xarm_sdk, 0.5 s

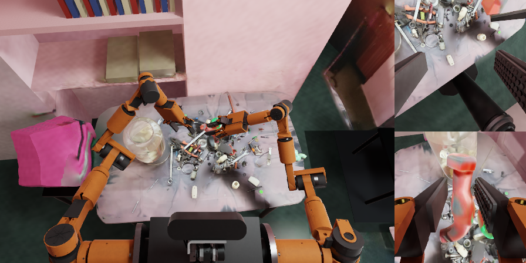R 511 -34 346, 14 72 -68, 98 -19 0, 31. L 482 67 389, -13 -37 -92, -33 -86 39, 70. Camera -29 22 1453, 43 0 -90, 0 -100 0
right.set_servo_cartesian([510.6, -33.7, 345.7, -179.9, -47.5, 79.1])
right.set_gripper_position(360)
left.set_servo_cartesian([481.9, 67.2, 389.2, 157.2, -0.5, -20.9])
left.set_gripper_position(825)

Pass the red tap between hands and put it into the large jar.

right.set_servo_cartesian([510.7, -33.8, 345.6, -179.9, -47.4, 79.2])
right.set_gripper_position(0)
left.set_servo_cartesian([515.7, 18.7, 387.1, 138.3, -0.3, -10.3])
left.set_gripper_position(847)
